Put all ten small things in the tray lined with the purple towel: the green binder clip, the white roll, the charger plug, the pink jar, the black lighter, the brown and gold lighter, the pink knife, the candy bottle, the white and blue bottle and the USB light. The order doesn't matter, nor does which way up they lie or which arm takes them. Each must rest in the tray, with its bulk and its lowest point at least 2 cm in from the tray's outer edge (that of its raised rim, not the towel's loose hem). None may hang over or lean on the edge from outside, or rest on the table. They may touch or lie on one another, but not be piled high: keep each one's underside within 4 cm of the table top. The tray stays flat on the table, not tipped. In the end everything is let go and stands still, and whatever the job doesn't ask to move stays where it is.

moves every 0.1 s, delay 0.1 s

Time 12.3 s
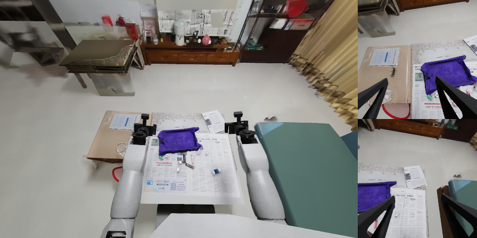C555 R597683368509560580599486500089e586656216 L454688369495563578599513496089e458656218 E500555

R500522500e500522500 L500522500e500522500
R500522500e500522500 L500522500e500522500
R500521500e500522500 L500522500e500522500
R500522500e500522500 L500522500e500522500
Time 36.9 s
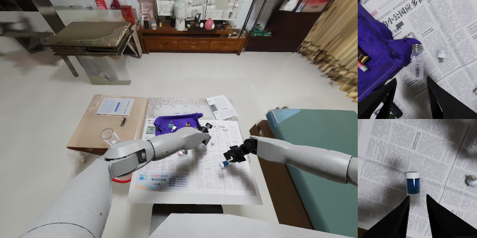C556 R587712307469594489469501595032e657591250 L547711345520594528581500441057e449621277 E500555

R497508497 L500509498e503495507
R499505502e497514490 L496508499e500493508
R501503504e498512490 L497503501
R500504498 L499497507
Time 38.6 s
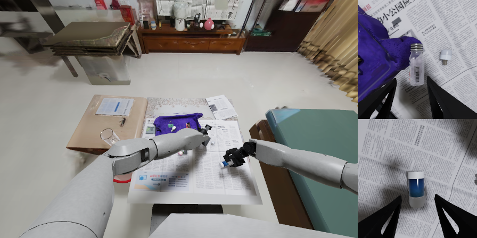C556 R585718307468594490469500595064e654597247 L546718346519594529582501442057e452620278 E500555

R498518497e491517495 L503519494
R500515495 L500514498
R502513494 L499509500
R501506499 L500505500
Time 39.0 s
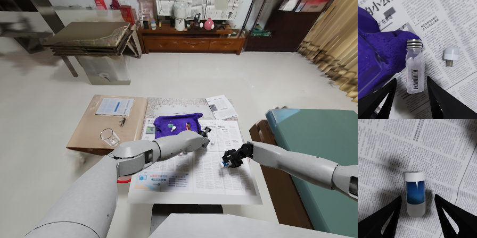C556 R585723307467594490469500595064e652601246 L546723346519594528582500442057e455621277 E500555

R500503499 L502503499
L503502498
L503501497
L502502497
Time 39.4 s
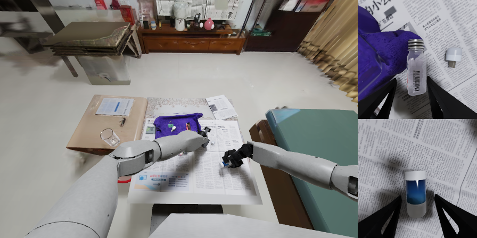C556 R586724307468594490469500595064e652601246 L546723346519594528582500442057e455621277 E500555

L501502498
L501502498
L501501498
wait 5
R500500499500500500460 L502501499500500501460
R501500498500500500460 L504500497500500501460
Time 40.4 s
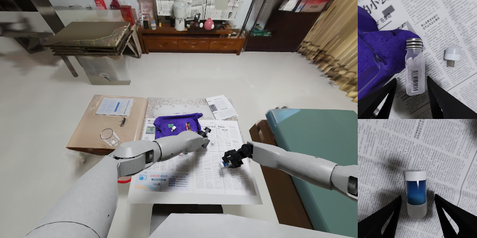C556 R585724307468594490469500595050e652601246 L546723346519594528581501442043e455621277 E500555

R503500499500500500460 L503500498500500500460
R504500500500500500466 L500500500499500499469
R506491503500500500466 L495491505499500500470
R508482505500501500466 L494482507500500500470
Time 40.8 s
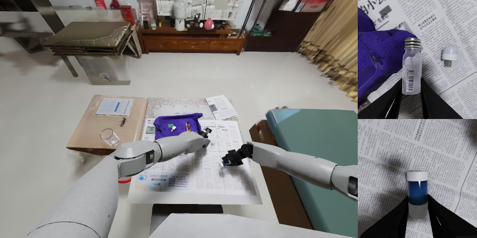C556 R585723306467594489468500595034e653600246 L547723344519594527581501441031e454621277 E500555

R500469510499504499490 L494465507500497500490
R491457520500508499490 L494451509501495500490
R474461540502514501490 L484460510500492499490
R465471552502518501490 L469477510500490499490
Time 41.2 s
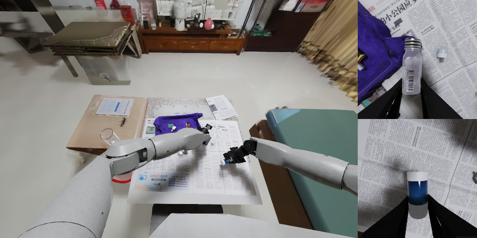C556 R583710313467594492479501598034e653598247 L546707346518594529584500446031e447620278 E500555

R461488556501519501490 L454494511500488501490
R458497557500519501490e464529524 L448504508499487501490
R453501554500520501490e458533524 L448506508499487500490
R446502548500520501490 L449503510500487499490
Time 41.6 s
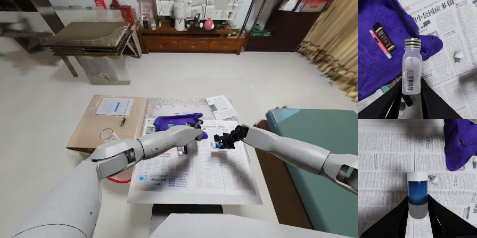C556 R569705339467594504508498600034e643604256 L527706350512594531592501461031e436619275 E500555

R438505534499519501490 L448500513500487500490
R434504532499519501490 L446500513500487500490
R431501531499519502490 L447500514500487500490
R431501531499520502490 L447501513499487500490
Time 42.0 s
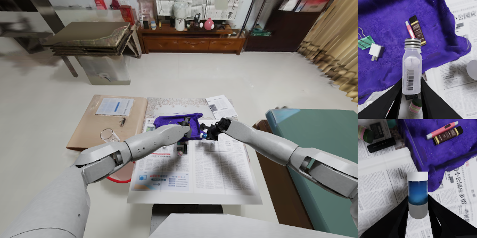C556 R547706351469594512534499594034e624615264 L507705356507594533597501478031e426618271 E500555

R429501532500521501490e432530513 L448502515499487500490
R426502531499522501490e423529511 L449501519500487500490
R421503532498523501490e412526512 L454501529500487501490
R417503537498525501490e399520514 L460501536500487500490
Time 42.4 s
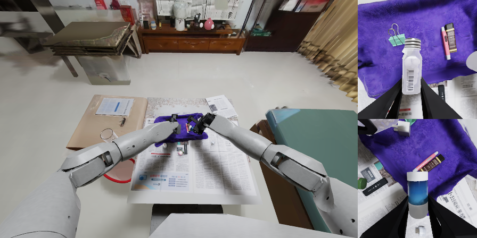C556 R528706363473594520555498584034e604622269 L488706362501594533600501495031e421617269 E500555

R426516532499527501490e398519507 L464504533501487500490
R434530525499529501490e396517501 L469504530501488499490
R449538515498525501490e411512498 L484513515500492499490
R462547502496520501490e426509496 L496522504500495500490
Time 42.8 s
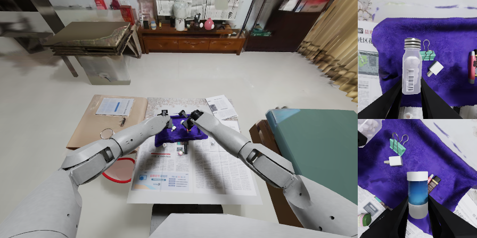C556 R514708374477593528572497570034e583626271 L474709373495594533599502511031e423617271 E500555

R475543496496513501490e446505498 L504519501
R485533495497507501490e466501500 L505515500
R494516497 L500508502
R503504503 L497504505
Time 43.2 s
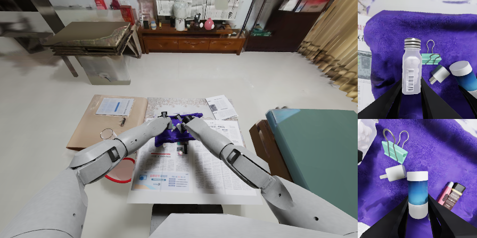C556 R506722371479594526579500562034e568628270 L476715372495594533599501512031e426618271 E500555

R507500507 L497502504
R504499505 L498499504
R502499502 L500498503
L500498503
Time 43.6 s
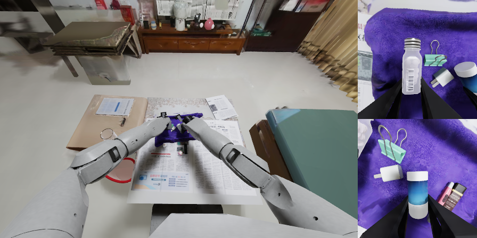C556 R507722372480594527579500561034e567627271 L474716373495594532599501513031e427618271 E500555

L500498503
L500498503
L500498503
L500499502
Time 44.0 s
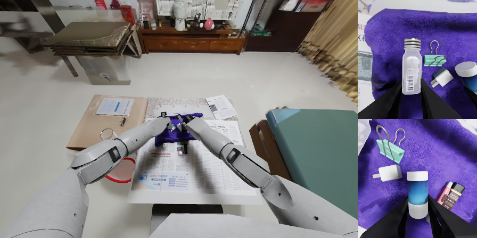C556 R508722373480594527579500561034e568627271 L475716373495594533599501513031e427618271 E500555

hold
hold
hold
R501500501500500500519 L499500500500500500534
R502500501500500500519 L497500501500500500534
